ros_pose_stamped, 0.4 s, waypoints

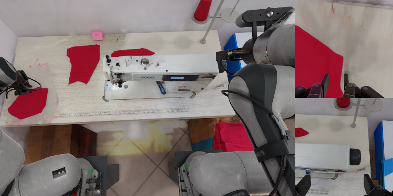R 353 -333 399, 48 -2 -88, 3 -100 4, 89. L 438 574 19, -1 3 -100, 100 9 0, 30. Camera 47 -31 896, 33 -3 -94, -6 -100 1
right_pose: {position: {x: 0.3532, y: -0.3333, z: 0.3990}, orientation: {x: 0.969, y: 0.017, z: 0.247, w: 0.015}}
right_gripper: {position: 0.0889}
left_pose: {position: {x: 0.4384, y: 0.5738, z: 0.0187}, orientation: {x: -0.673, y: -0.739, z: -0.010, w: 0.013}}
left_gripper: {position: 0.0301}

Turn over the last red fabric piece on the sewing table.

right_gripper: {position: 0.0890}
left_pose: {position: {x: 0.4394, y: 0.5746, z: 0.0174}, orientation: {x: -0.673, y: -0.739, z: -0.011, w: 0.013}}
left_gripper: {position: 0.0300}
